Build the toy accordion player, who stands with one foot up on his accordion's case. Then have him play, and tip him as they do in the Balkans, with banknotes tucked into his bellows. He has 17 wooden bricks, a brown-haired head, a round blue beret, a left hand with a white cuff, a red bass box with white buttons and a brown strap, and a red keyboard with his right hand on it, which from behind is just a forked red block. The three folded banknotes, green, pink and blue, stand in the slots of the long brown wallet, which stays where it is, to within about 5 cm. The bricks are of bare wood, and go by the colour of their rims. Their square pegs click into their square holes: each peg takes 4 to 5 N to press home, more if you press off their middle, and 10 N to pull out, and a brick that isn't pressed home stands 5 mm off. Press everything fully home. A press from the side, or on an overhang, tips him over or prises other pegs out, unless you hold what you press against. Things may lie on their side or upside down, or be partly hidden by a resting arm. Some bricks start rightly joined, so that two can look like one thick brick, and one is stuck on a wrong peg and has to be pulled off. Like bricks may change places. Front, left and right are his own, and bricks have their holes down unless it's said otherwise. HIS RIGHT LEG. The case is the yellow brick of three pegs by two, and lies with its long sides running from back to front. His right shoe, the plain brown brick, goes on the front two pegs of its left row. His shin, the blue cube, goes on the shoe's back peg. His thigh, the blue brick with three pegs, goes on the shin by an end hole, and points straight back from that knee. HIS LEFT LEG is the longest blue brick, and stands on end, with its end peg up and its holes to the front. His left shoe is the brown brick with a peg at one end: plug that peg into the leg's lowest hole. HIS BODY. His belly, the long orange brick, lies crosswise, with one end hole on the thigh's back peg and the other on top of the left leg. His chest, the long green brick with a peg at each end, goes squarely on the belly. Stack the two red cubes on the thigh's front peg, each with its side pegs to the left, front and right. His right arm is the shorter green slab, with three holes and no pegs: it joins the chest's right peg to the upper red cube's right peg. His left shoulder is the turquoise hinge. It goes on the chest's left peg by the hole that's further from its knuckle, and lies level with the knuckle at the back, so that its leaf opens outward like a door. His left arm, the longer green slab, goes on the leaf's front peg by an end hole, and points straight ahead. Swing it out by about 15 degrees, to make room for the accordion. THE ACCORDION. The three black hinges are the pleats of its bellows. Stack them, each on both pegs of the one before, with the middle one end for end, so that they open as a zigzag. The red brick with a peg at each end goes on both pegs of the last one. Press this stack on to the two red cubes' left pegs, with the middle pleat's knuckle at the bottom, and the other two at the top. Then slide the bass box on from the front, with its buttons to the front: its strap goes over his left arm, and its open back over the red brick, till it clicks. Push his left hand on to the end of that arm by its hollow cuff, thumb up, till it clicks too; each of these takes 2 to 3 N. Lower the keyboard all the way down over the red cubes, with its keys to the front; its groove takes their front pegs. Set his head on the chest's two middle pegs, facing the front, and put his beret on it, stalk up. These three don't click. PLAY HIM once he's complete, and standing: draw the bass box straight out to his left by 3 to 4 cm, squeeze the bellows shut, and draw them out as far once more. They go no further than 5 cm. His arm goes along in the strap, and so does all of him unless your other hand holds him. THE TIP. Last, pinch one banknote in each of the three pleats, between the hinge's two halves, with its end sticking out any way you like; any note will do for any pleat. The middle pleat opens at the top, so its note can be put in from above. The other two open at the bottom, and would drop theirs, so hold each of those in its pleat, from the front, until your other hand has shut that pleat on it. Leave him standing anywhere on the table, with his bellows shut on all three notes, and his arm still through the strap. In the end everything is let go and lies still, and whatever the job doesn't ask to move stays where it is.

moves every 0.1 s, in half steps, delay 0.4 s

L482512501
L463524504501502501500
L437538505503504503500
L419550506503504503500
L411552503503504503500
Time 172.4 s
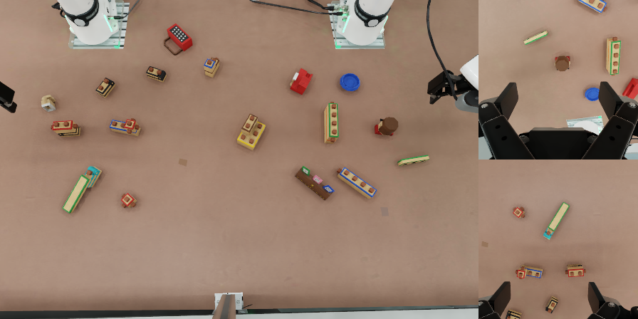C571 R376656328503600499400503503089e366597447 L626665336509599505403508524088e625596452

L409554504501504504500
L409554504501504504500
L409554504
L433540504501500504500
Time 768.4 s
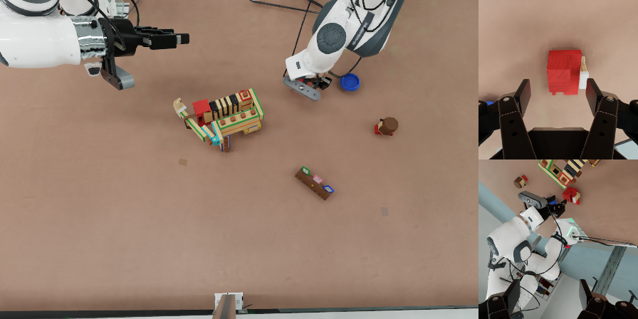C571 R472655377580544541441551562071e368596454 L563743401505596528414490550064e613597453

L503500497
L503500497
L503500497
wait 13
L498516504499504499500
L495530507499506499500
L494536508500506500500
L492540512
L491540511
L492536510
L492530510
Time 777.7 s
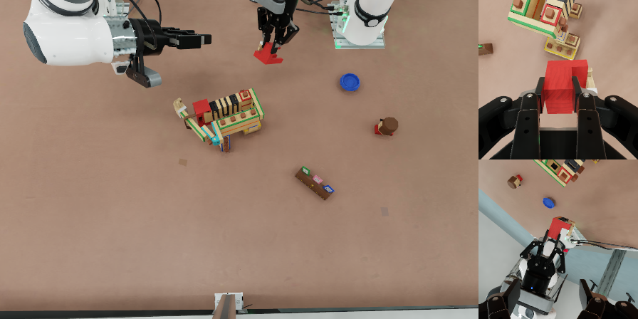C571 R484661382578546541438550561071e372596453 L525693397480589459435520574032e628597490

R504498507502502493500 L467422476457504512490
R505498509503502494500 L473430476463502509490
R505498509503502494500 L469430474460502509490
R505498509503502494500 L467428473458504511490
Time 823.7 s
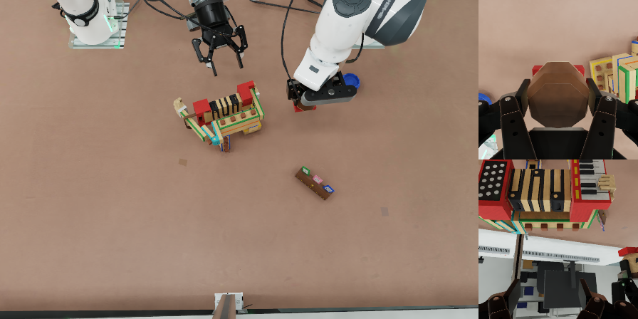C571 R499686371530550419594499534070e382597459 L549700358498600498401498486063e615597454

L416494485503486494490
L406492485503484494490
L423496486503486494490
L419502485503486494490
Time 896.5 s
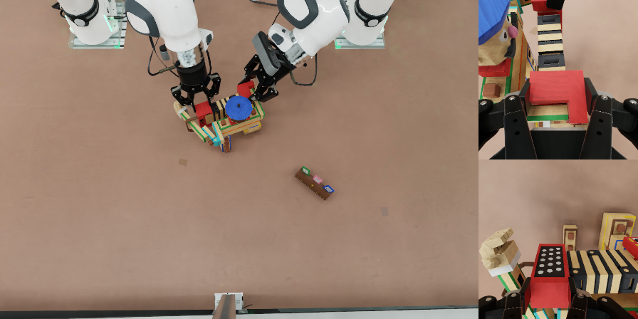C571 R478714361510597476593499536045e390601449 L508716373433570476467502594057e605599453

R510494502497504500490 L487496509501504501490
R506494500 L490498509
R504496502497504503490 L491500508
R501496501497504503490 L494500508
R501496501497504503490 L494500508
R501496501497504503490 L494500508
R503496500497504503490 L494500508
R503496500 L494500508
R503496500 L494500508
R503496500 L494500508
R503496500 L494500508
R501496499 L494500508
R501496499 L495500507
R503496497 L495500507
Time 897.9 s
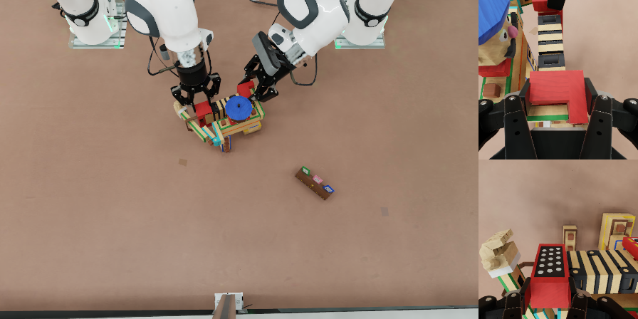C571 R478714361510597476594499535045e390601449 L508716373433570476467502594057e605599453

R503496497 L495500507
R503496497 L495500507
R492496494 L503502503501500499490
R479496489500500503490 L510504499
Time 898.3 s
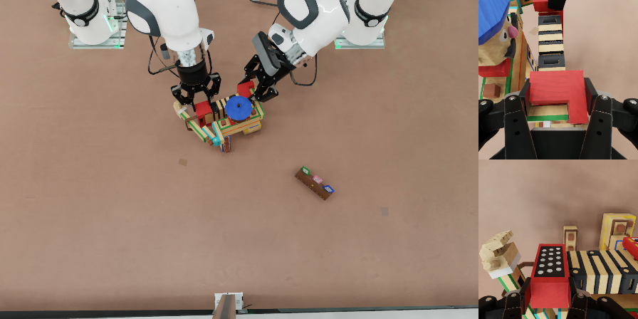C571 R478714361509597476594500535045e390601449 L507716373433570476467501594057e605599453

R472496487 L510504499
R467496484 L510504499
R460496482 L510504499
R454496479 L510504499
R451496479500498500490 L508504500
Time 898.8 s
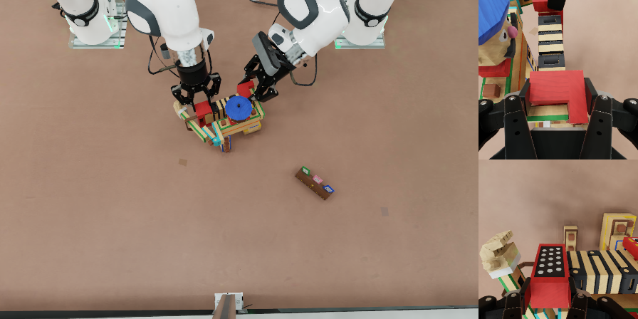C571 R478714361509597476594500534045e390601449 L507716373433570476467502595057e605599453

R449496479 L507504502
R453494481 L508504503
R454492482 L508504503
R454490485 L508504503
R454490485 L508504503
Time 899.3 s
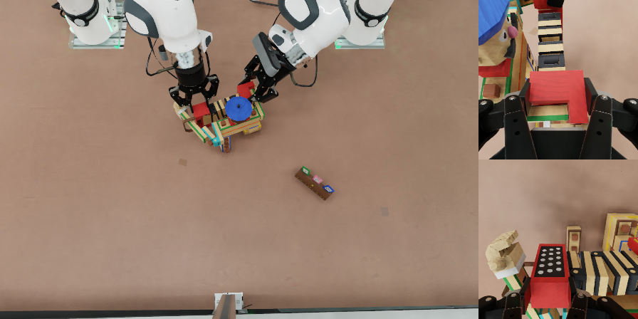C571 R476715360508597476594501534045e390601449 L508716373433570476468501595057e605599453

R458490487 L507504505
R462490488 L507504505
R467488490 L506502503
R468488491497498494490 L506502503
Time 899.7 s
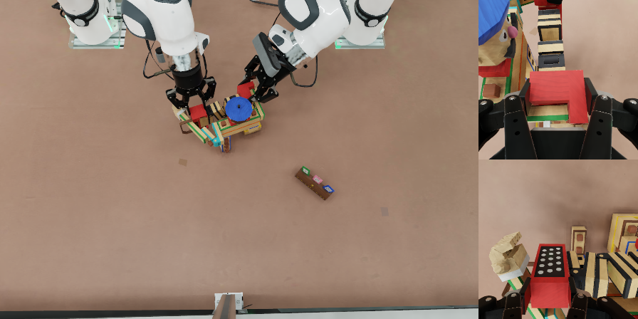C571 R474715359507597476594502534045e390601449 L508716373433570476468501595057e605599453

R468488491497498494490 L506502503
R468488491499498496490 L506502503
R468488491 L506502503
R468488491 L506502503
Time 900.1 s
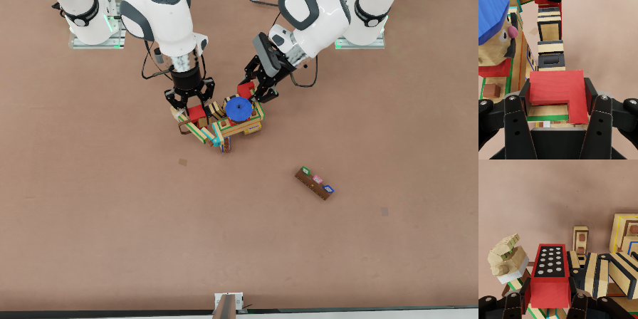C571 R473715359507597476594502534045e389601449 L508716373433570476468501595057e605599453

R468488491 L506502503
R468488491 L506502503
R472488493 L506502503
R479492498 L506502503
R489496502 L506502503
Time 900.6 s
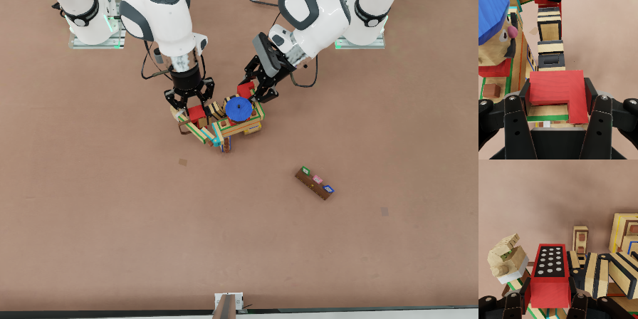C571 R473715358507597476594501534045e389601449 L508716373433570476468501595057e605599453

R496500504 L506502503
R498504504 L506502503
R498504504 L506502503
R498504504 L506502503
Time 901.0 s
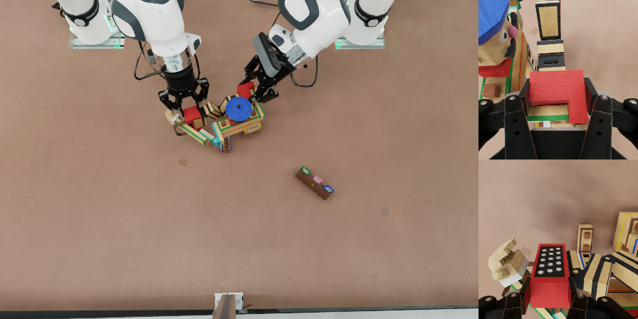C571 R470714357509597475594500535045e387600449 L508716373433570476468501595057e605599453

R510500505501498499490 L500500503
R521498508500500497490 L496496501499500501490
R528498510 L496496501
R536500513 L496496501
R542500516 L496496501
R549500518502500496490 L496496501
R556502520 L496496501
R564502523 L496496501
R568504525 L496496501
R574504525502500496490 L496496501
R571504522 L496496501
R570504520503500494490 L492494500
R568504519505500493490 L487492498
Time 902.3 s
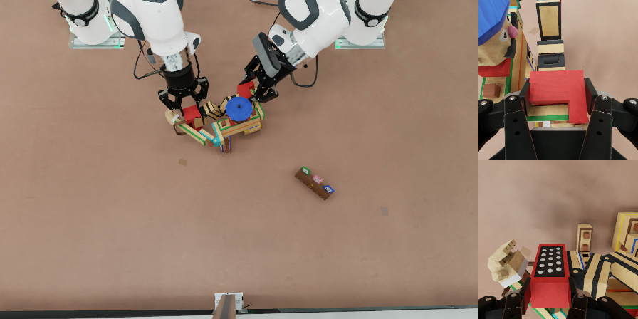C571 R470713358509596475593500536045e386600450 L508716373433570476467501595057e605599453

R567504517503500492490 L485490498
R567504517503500492490 L482488498
R562506514502500493490 L482488498
R557506513503500494490 L482488498
